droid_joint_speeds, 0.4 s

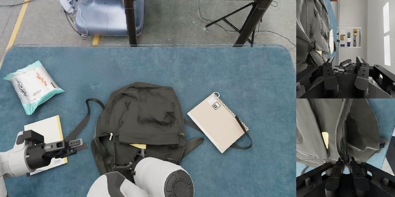R joints 19 -3 35 -158 87 176 19, 303 40 111, 20 35 -91, -98 12 -17, 8. L joints -80 -35 121 -152 -54 113 22, 362 213 167, 29 -96 -3, 1 -2 100, 50. Camera 242 -20 847, 39 2 -92, 2 -100 -1

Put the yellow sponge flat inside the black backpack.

[0.00, 0.00, 0.00, 0.00, 0.00, 0.00, 0.00, 1.00, 0.03, -0.03, -0.02, 0.00, 0.02, 0.02, -0.02, 0.41]
